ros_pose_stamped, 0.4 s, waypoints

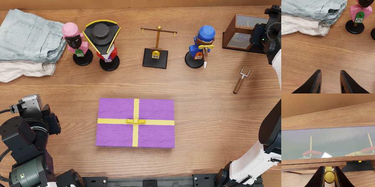R 514 -411 174, 73 -17 -66, -24 -97 -1, 12. L 234 321 205, 81 15 -57, 19 -98 1, 22. Camera 34 33 899, 33 -1 -94, -2 -100 0
right_pose: {position: {x: 0.5141, y: -0.4107, z: 0.1743}, orientation: {x: 0.905, y: -0.110, z: 0.408, w: 0.045}}
right_gripper: {position: 0.0118}
left_pose: {position: {x: 0.2341, y: 0.3207, z: 0.2049}, orientation: {x: -0.882, y: -0.086, z: -0.462, w: 0.041}}
left_gripper: {position: 0.0218}

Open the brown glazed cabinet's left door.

right_pose: {position: {x: 0.4621, y: -0.3692, z: 0.1722}, orientation: {x: 0.901, y: -0.148, z: 0.404, w: 0.059}}
right_gripper: {position: 0.0074}
left_pose: {position: {x: 0.2342, y: 0.3205, z: 0.2049}, orientation: {x: -0.882, y: -0.086, z: -0.462, w: 0.041}}
